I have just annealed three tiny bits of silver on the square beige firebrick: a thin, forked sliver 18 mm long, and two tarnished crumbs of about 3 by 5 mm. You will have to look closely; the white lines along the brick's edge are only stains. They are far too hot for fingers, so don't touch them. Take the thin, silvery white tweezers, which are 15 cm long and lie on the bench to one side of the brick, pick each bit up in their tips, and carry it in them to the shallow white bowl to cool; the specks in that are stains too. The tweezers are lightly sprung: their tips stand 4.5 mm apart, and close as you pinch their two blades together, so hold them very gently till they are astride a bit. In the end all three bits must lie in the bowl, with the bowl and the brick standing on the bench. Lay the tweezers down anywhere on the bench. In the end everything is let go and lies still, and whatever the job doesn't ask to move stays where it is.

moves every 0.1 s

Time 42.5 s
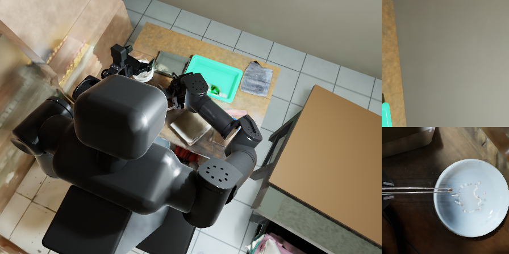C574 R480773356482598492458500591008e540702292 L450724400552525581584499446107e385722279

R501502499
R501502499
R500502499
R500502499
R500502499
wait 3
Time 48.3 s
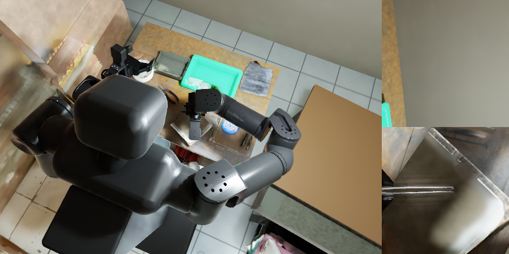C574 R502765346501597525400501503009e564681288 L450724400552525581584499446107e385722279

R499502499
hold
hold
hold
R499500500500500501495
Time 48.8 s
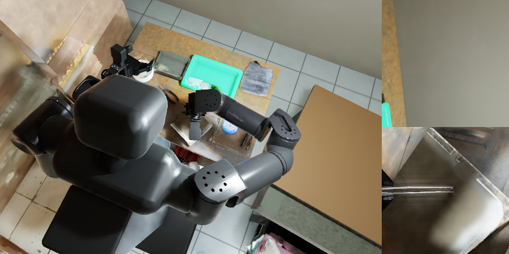C574 R502765346501597525400500503008e564681288 L450724400552525581584499446107e385722279

R499500500500500501495
R500500500500500500495
R500500500500500500495
R500500500500500500495
R500500500500500500507
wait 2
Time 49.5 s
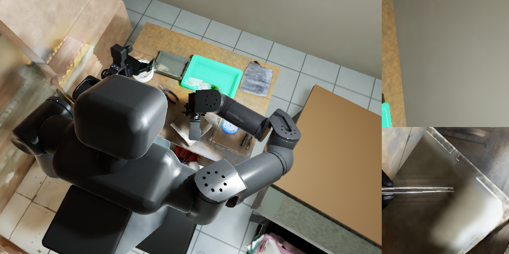C574 R502765346501597525400500503008e564682288 L450724400552525581584499446107e385722279

hold
R499495501500501500500
R499491502500502500500
R494491509497512501500
R492492516494520501500
R485499519492527503500
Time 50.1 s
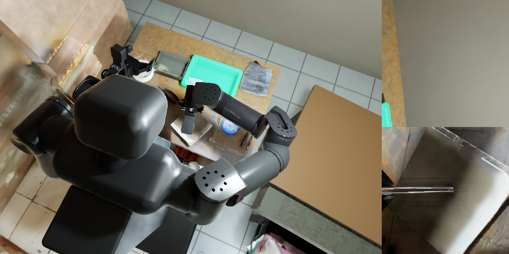C574 R500762349504598520402500518008e562683290 L450724400552525581584499446107e385722279

R483505518491531503500
R480509514491533505500
R478509511491533506500
R477510507492533507500
R474509506493533508500
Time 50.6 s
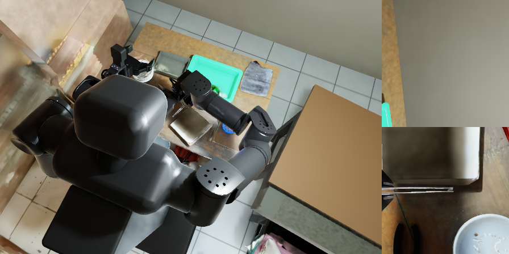C574 R491766356502600502429500571008e550693295 L450724400552525581584499446107e385722279

R472510502493531510500
R471511500494530510500
R478512499495521509500
R483512498497513509500
R494511500498507506500
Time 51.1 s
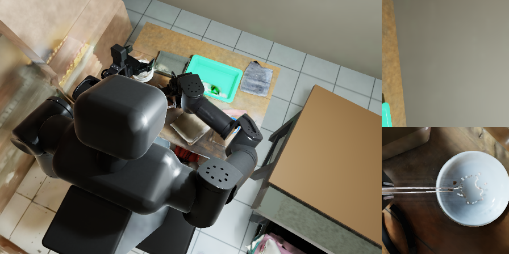C574 R480772357485599495467500594008e540702292 L450724400552525581584499446107e385722279

R497510499498502505500
R499506500499500503500
R500504500
R500502500
hold
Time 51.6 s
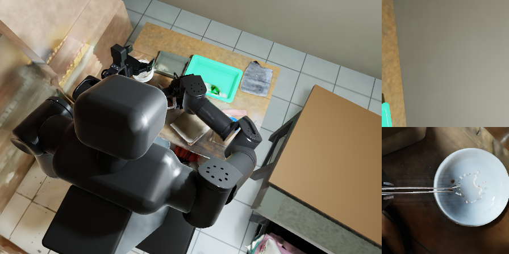C574 R480774357481598494468500595008e540703291 L450724400552525581584499446107e385722279

hold
hold
R499501500499500501514
hold
R500500501500500500496
R500499500500500500492
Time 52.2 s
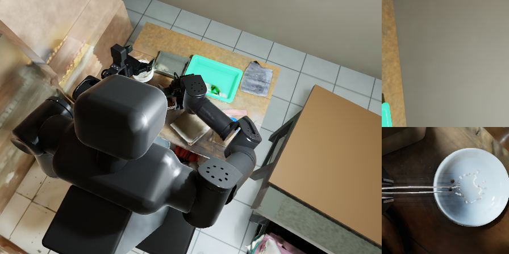C574 R480774357481598493468500595016e539703292 L450724400552525581584499446107e385722279

R500499500500500500494
hold
hold
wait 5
R501495500501500497500
R501490500502500495500
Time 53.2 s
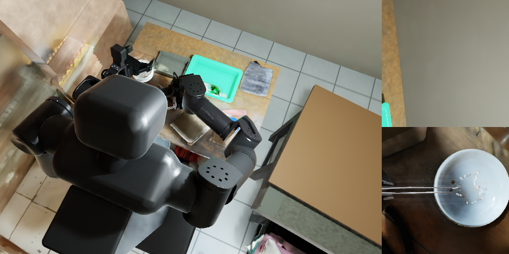C574 R480773356482598493468501595009e540703292 L450724400552525581584499446107e385722279

R501476500504500490500
R502466500505500484500
R509471492505502488500
R518483483504506494500
R538496470501511497500e534492480
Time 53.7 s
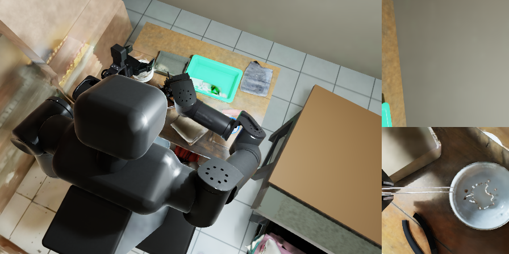C574 R487761352501600501476500597009e545699291 L450724400552525581584499446107e385722279

R543501462499513500500e539491470
R549501460499514500500
R547502460500515500500
R546502458500515500500
R545502458500515501500
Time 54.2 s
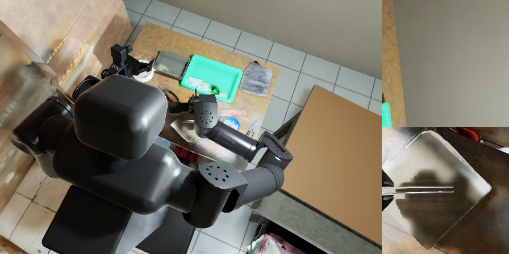C574 R511762332501600500502500600009e562695272 L450724400552525581584499446107e385722279

R545502458500516501500
R545502457499516500500e523483451
R544502458499515500500e520480451
R543502459500515500500
R538503463500514501500
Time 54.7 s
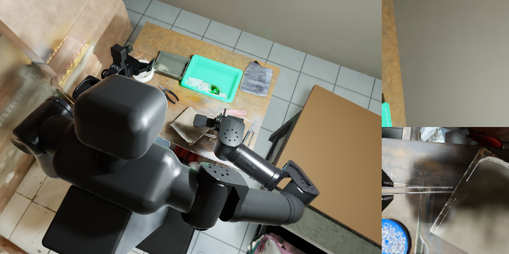C574 R533763313500600501529499596009e573687248 L450724400552525581584499446107e385722279

R532503466499512501500
R520508479499507500500
R509514490499503500500
R502521496
R501525498
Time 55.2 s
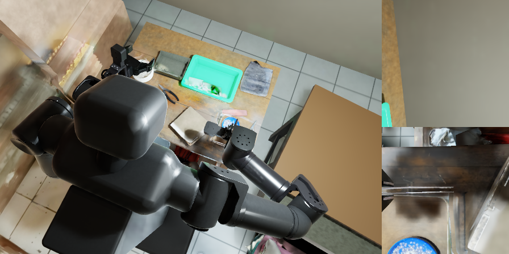C574 R541769306500600500537500593009e574683239 L450724400552525581584499446107e385722279

R499525498
R499524498500501501500
R498516498
R499509498
R499504500
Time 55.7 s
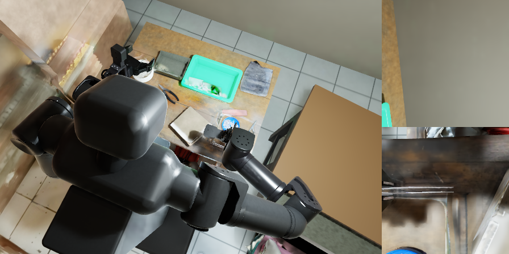C574 R541777306499600500538500593009e572687239 L450724400552525581584499446107e385722279

hold
hold
hold
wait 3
R500500500500500500540
R500500500500499500540
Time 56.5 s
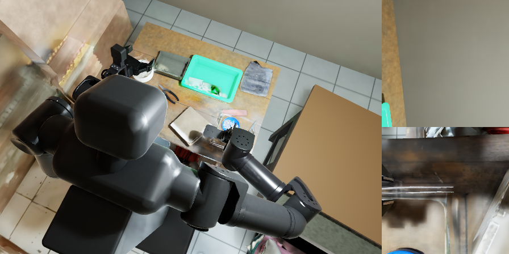C574 R540777306499600500537500593029e572687239 L450724400552525581584499446107e385722279

R500500500500500500531
R501500500500500500512
hold
hold
hold
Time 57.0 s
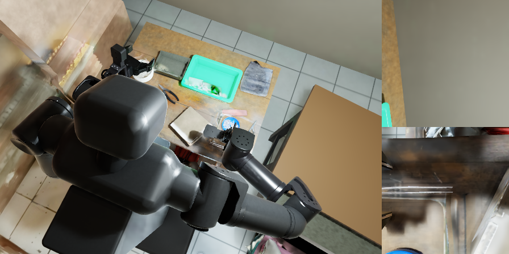C574 R540777306498600500537500593050e572687239 L450724400552525581584499446107e385722279

hold
R501495499
R501491499
R504475499
R506461499
R509453501
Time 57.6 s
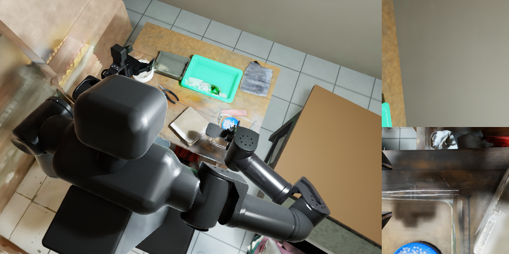C574 R542766304498600499537501593050e575681237 L450724400552525581584499446107e385722279

R507453500
R506467501
R504481502
R501492501
R500497502
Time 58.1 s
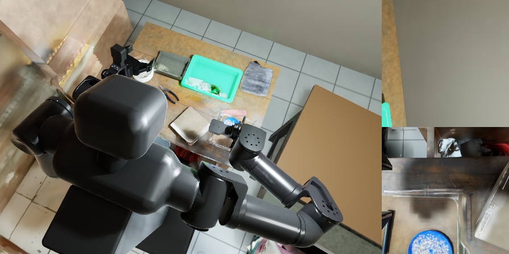C574 R544755304499600500537500593050e578673235 L450724400552525581584499446107e385722279

hold
hold
hold
hold
hold
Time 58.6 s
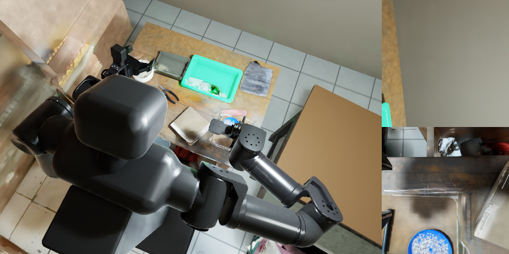C574 R544755304499600500537500593050e578673235 L450724400552525581584499446107e385722279

hold
hold
hold
hold
hold
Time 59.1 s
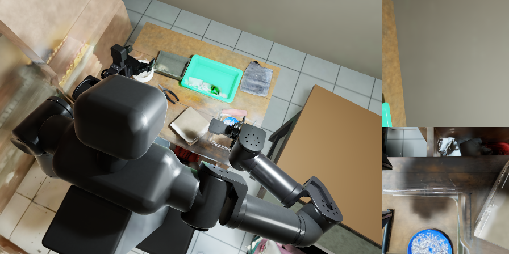C574 R544755304499600500537500593050e578673235 L450724400552525581584499446107e385722279

hold
hold
hold
hold
hold
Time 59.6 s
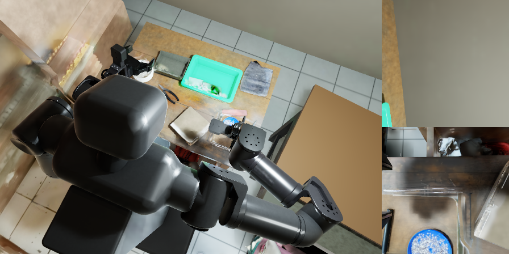C574 R544755304499600500537500593050e578673235 L450724400552525581584499446107e385722279

done
